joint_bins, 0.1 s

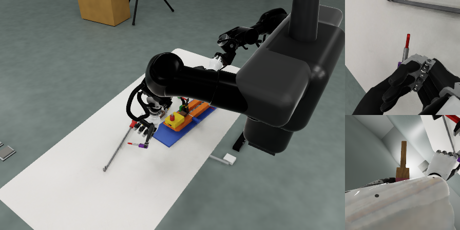R joints 54 -32 17 95 89 -26 -20, 367 20 234, 71 71 -4, -49 45 -75, 21, tips -36 125 220, -31 162 204, -40 120 158, -60 125 150, -80 130 142. L joints -94 27 42 -87 111 -22 -5, 385 260 62, -19 50 -84, 50 -69 -52, 19, tips 36 126 221, 32 163 207, 41 123 159, 61 128 151, 82 134 144. Camera -118 796 841, 43 -62 -65, -82 -57 0

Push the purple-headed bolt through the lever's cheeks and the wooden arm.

128 128 128 128 128 128 128 0 128 128 128 128 128 128 128 128 128 128 128 128 128 128 128 126 118 122 143 117 116 117 0 128 128 128 128 128 128 128 128 128 128 128 128 128 128 128
